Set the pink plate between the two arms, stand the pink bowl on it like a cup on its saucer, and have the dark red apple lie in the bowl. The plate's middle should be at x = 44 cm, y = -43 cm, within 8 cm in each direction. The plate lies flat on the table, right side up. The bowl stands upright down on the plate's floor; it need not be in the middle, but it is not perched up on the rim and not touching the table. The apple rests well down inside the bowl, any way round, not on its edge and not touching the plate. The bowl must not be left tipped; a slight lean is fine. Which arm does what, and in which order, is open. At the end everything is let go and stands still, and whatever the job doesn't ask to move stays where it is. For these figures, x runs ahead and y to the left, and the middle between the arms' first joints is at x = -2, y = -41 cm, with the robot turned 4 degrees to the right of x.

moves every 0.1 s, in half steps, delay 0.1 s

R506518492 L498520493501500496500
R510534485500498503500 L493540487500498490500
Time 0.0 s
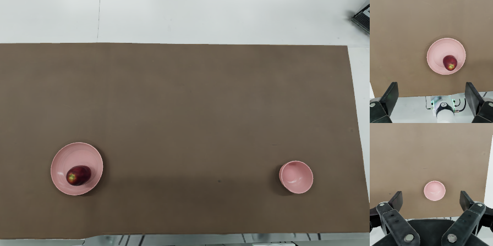C581 R607588260500600502600500495088e605553144 L382586256501600497600499496087e398555148

R517556475499498504495 L489564478501498486493
R523570465501496506495 L488580470503498480493
R524576453501494508492 L488588460506498477489
R525578446503492510500 L489588453507498475495
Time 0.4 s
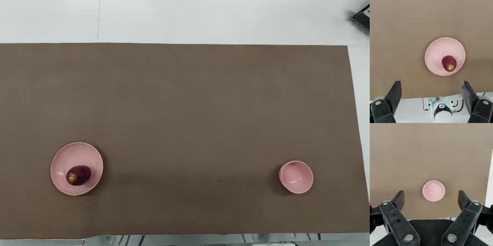C581 R610598259499600500600501494083e606553142 L380596255507600495600492498080e397554145

R522576443504492511494 L491588450507498475491
R519576444506492512500 L494588449507498475495
R516576444506494512494 L496588451507496475491
R518578445504494514500 L496588453509496476495
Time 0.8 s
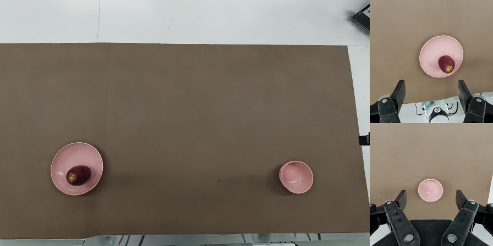C581 R614609253497600499600503497077e607552135 L377609250518598495598482500071e396553139

R518578445504494514494 L495588455509496476491
R518576448504494514500 L496586456509498476500
R517576450504494514494 L496584456509498476492
R517574450506494512500 L495584458509496476500
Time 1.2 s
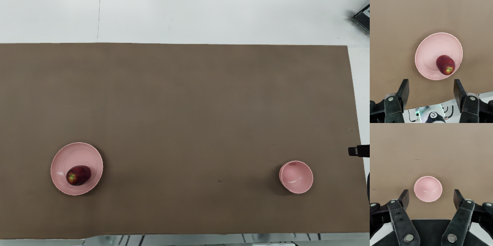C581 R617622247493600498600507499070e609552129 L375623245529596496596471502061e396553135

R516574451506494512494 L497582459510496475492
R516574451506494512500 L497582459510496475495
R516572451507494513494 L495582461510496477491
R516572451507494513500 L495580461510496477495
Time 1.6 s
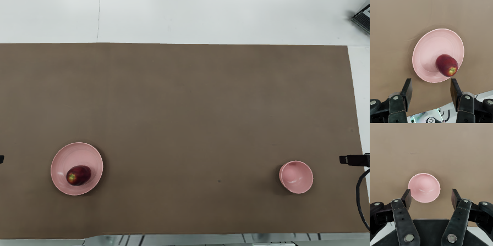C581 R621634242490599497600510501064e610553126 L372636240539592497592461503053e394553134

R516572451507494513494 L496580463510494477491
R516570451506496512500 L496580466509494476500
R514570453506496512495 L495584471509494479492
R512572456506496512500 L493586474508496481500
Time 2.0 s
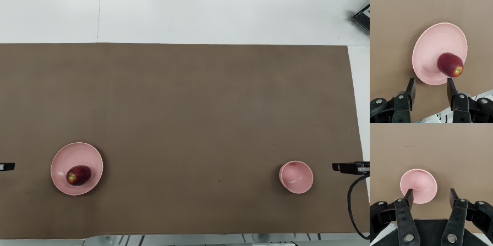C581 R624645237487599497599513503058e610553124 L371647235548588500588452504044e393553134

R511572460506496512495 L496592479506496479492
R509570463506496512500 L497590485506496479500
R504550472507496511500 L496570492505496484500
R501544480507496511500 L500562497506496487495
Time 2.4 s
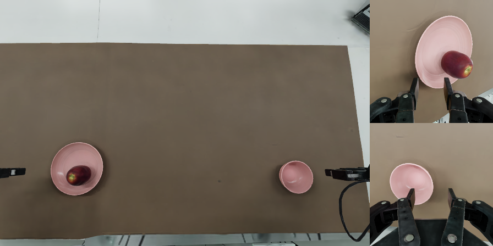C581 R626656232484599496599516504053e611553123 L371659230556583501583444505036e392554137

R500540487507496511500 L503554500506496487495
R500538490505498509500 L504548501506496487495
R501536493505498507500 L503546500506496489500
R501526496505498507500 L499532502505496494500
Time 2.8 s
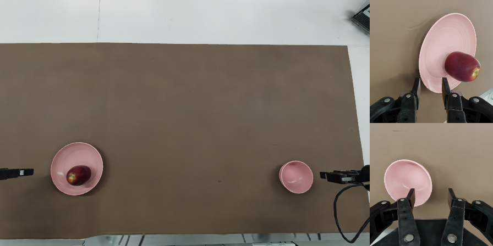C581 R627663229481598496598519506053e612553123 L372667229562578502578438506031e390554142

R498522499505498507494 L500528503505496494500
R500520500505498507494 L502522504505496494500
R499520502503498505494 L503524505505496494500
R499522502503498505500 L503526502505498494500
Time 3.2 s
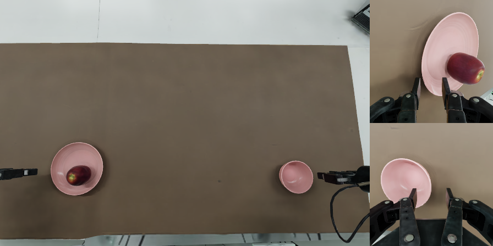C581 R626666229481598497598520507047e612553124 L372670229564577503577436506031e390555145

R499522502502498507500 L503526502505498494500
R499522502504500508500 L502528504505496494500
R500518503505500507500 L502522504507496495500
R500512503503500505500 L499516504505496497500
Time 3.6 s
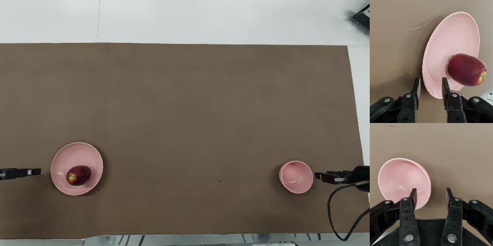C581 R626668229480598496598521507047e612553125 L373673229566575503575434507031e389555147

R499506504503498505500 L498510503507498498500
R499502504505498504500 L498506503506498499500
R499502504505498504500 L496506505506498499500
R499500504505500504500 L498506503506498499500
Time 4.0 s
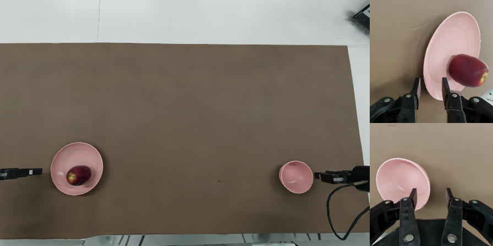C581 R626669229479598496598521507047e612553126 L374674229566575503575434506031e389556148

R498502503503500505500 L498506503506498499500
R498502503503500505500 L498506503506498499500
R498502503503500505500 L498506503506496499500
L498506503504496498500
L498506503
L499504502
L499504502
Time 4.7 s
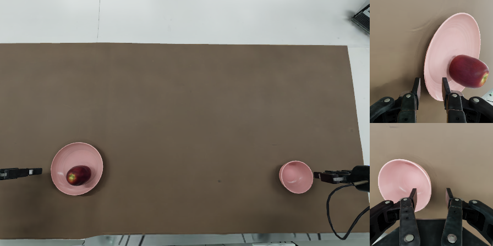C581 R626669229478597497597523507047e612553126 L373674229566575504574434507031e389556148

R503502500 L499504502
R503500500 L499504502
L499504502
L499504502
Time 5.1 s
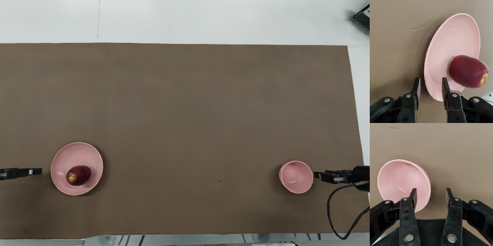C581 R626670229477597498597523507047e612553126 L373674229567574505574433507031e389556148

L500504503
hold
hold
hold
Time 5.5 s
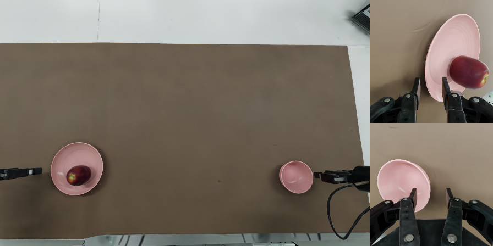C581 R626670229477597498597523507047e612553126 L373674229567574506574433507031e389556148

hold
R495510496 L509512502
R489522491 L517524501502502501500
R485538490 L527538501
R480552489501498498500 L537548501
R482552494 L539546503
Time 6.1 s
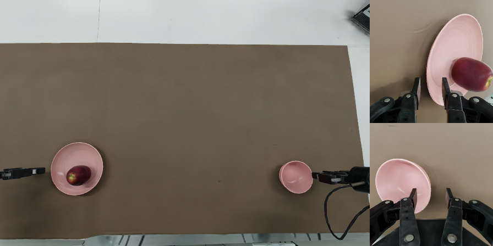C581 R625673228477597498597523507047e612553127 L375678230567574506574433506031e389556149

R484548495 L536540503
R486538499 L530532504
R486532502 L528524504
R488520503 L520514503
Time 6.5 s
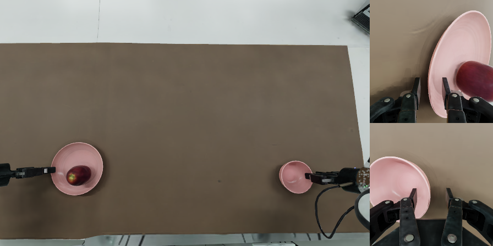C581 R624679227478597498597522508047e611553129 L379684230567574506574433506031e389557152

R488512503 L513506503
R489504504 L508502503
R489500504 L506500502
R489500504500498500460 L506500502502502501468
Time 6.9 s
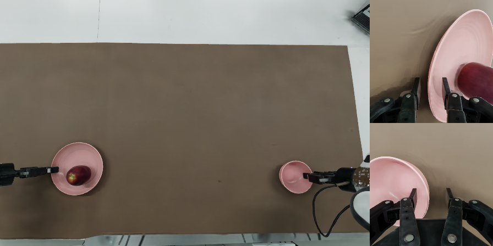C581 R624681227478598498597522507047e611552131 L381685230567574506574433506031e390557152

R489500504500498500460 L506500502500502500468
R489500504500498500460 L508500503500502500470
R489500504500498500472 L508500503500502500488
R489500504500498500488 L508498503500502500495
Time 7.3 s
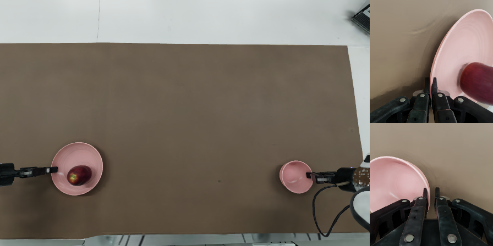C581 R624681227478598498597522508009e611552131 L380685230566575506574433506005e390557152

R490500503500500500495 L508496503500500500495
R495500503 L508496503500500500495
L508496503
L508496503
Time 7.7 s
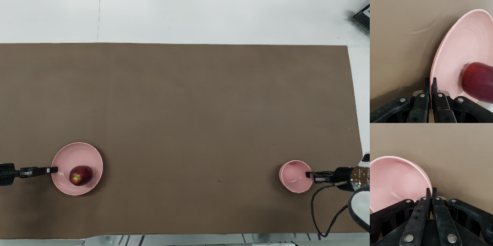C581 R623681227478598498597522509004e611552131 L380686230566575506574433506004e390557153

L508496503
L508496503
L508496503
L508496503
R500486500 L508484503
R500472500 L506472502
R500450500 L501454498
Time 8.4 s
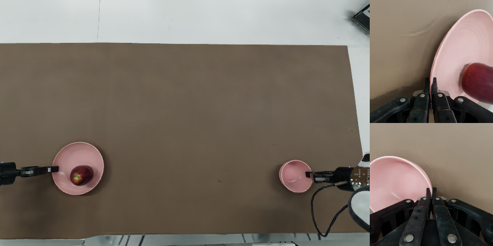C581 R623681227478598498597522508004e611553131 L381686230566575505575434505004e390557152

R500428497 L497436498
R499422494 L494428495
R500422490 L495428491
R503442487 L494442485
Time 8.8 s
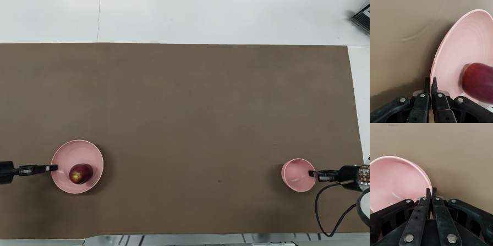C581 R622674229476597499597524507004e611553128 L382680232566575508575434505004e390556149

R505460484 L494458482
R508476483497498495497 L492472481494502498495
R508482483495498493497 L492478478494502498495
R510484485495498493497 L492480478493502499495
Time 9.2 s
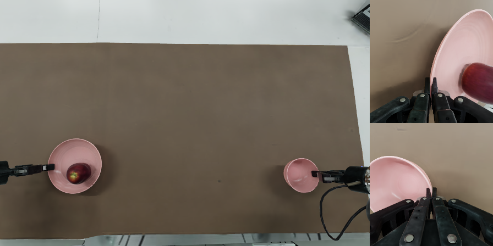C581 R621671229475597500597525507004e612553125 L383678233566575508575434504004e391555147

R510484485496498492497 L491480480493502499495
R511484486496498492497 L491480480493502499495
R511484486496498492497 L491480480494502498495
R511484486498498493497 L491480480494502498495
R511484486498498493497 L491480480494502498495
R511484486498498493497 L491480480494502498495
R511484486498498493497 L491480480494502498495
R511484486498498493497 L490480484
R508484486497498495497 L492482491
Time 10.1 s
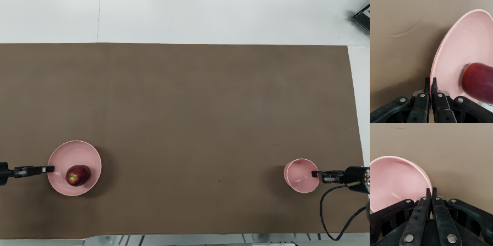C581 R622671229476597499597524508004e612553125 L382677231567574506574433505004e391555146

R506486489 L495488496
R503490492 L498494499
R504496495
R505500497
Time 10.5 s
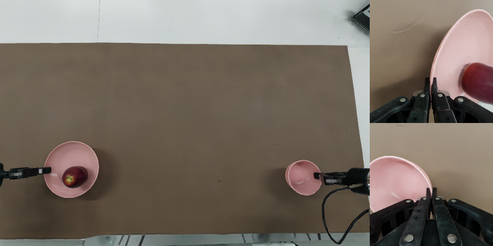C581 R622669228477597498597523508004e612553123 L381675230567574506574433505004e391555145

R505500497
R505500497
R505500497
R505500497
R505500497
R505500497
R504500498
hold
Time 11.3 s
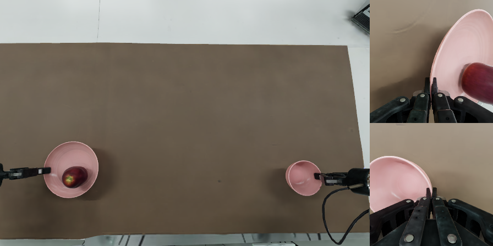C581 R622669227478597498597522508004e611553123 L381675230567574506574433505004e391555145

hold
hold
hold
hold
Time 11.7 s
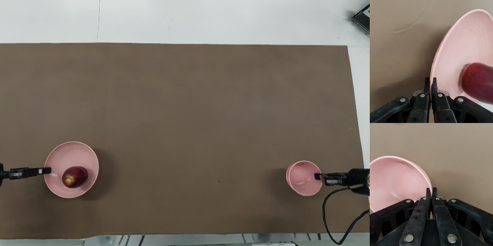C581 R622669227478597498597522508004e611553123 L382675230567574506574433505004e391555145

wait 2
R482500504 L518502504
R463500509 L538504507
R437500512 L565504511
R419502515 L586502514
R404502518 L599500520
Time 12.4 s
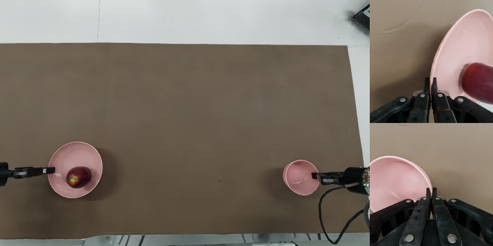C581 R619669228479598497597521508004e611553123 L386675230567574503574433505004e391555145

R398504519 L603498521506496502495
R394504521503502505497 L605494519507494501495
R395506524505504507497 L602494517507494501495
R395508524504504508497 L600492516507492501495
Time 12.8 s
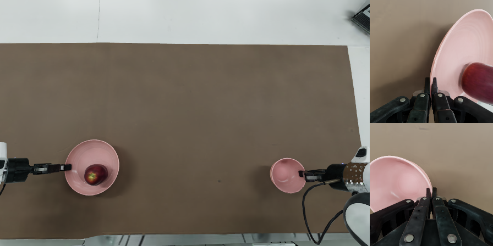C581 R606668230482598496598519509004e609553124 L401676233567575501574433505004e394554144

R396510522504504508497 L599494517507492501495
R396512522504504508497 L599494517507492501495
R396514525504502508497 L599494517506494499495
R395516526503502510497 L597496516506494499495
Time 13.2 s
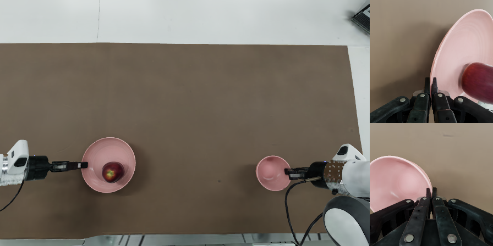C581 R591667232481598497598519509004e608553125 L417676235567575502574433505004e397554142

R395516529501502508497 L596496517506494499495
R395516532501504508497 L596496517504492501495
R394514534499504507497 L596496517504492501495
R403514533499504507497 L595496519504494501495
